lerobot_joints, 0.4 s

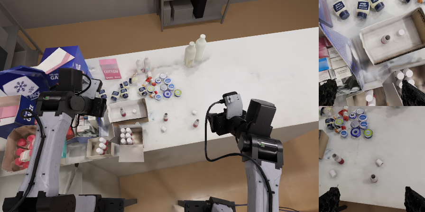R joints -11 68 70 -50 -24 -18, 326 -223 269, 68 28 -68, 31 -95 -8, 68. L joints 2 90 93 -69 5 10, 358 230 242, 41 -7 -91, -17 -99 0, 68. Camera 52 -23 878, 44 1 -90, 3 -100 0
{"right_j1.pos": -11.1, "right_j2.pos": 68.0, "right_j3.pos": 70.4, "right_j4.pos": -50.2, "right_j5.pos": -23.8, "right_j6.pos": -18.1, "right_grip.pos": 73, "left_j1.pos": 2.2, "left_j2.pos": 89.8, "left_j3.pos": 93.3, "left_j4.pos": -69.4, "left_j5.pos": 5.2, "left_j6.pos": 10.1, "left_grip.pos": 73}

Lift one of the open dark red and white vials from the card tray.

{"right_j1.pos": -6.2, "right_j2.pos": 67.9, "right_j3.pos": 44.3, "right_j4.pos": -0.9, "right_j5.pos": -50.5, "right_j6.pos": -27.0, "right_grip.pos": 53, "left_j1.pos": -4.2, "left_j2.pos": 99.9, "left_j3.pos": 84.4, "left_j4.pos": -51.7, "left_j5.pos": 3.9, "left_j6.pos": 11.4, "left_grip.pos": 59}
